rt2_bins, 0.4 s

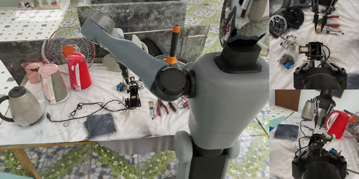R 503 222 166, 10 90 -43, 96 2 27, 21. L 501 340 194, 5 -18 -98, -100 -5 -4, 21. Camera -568 372 1040, 76 -5 -65, -7 -100 0

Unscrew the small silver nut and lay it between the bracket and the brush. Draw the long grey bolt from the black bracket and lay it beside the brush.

0 129 130 127 127 127 129 206 129 128 128 129 129 126 205
